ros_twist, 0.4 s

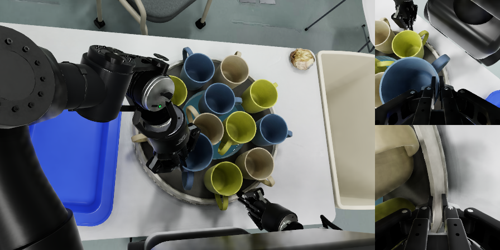R 131 -166 35, 40 31 -86, -80 -34 -49, 14. L 206 61 230, -37 -37 -85, -69 73 -2, 8. Camera 149 207 874, 21 -24 -95, 0 -97 24

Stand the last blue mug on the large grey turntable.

right_twist: {linear: {x: 0.000, y: 0.000, z: 0.000}, angular: {x: 0.00, y: 0.00, z: 0.00}}
right_gripper: {position: 0.014}
left_twist: {linear: {x: -0.010, y: -0.006, z: -0.145}, angular: {x: 0.00, y: -0.07, z: -0.85}}
left_gripper: {position: 0.000}
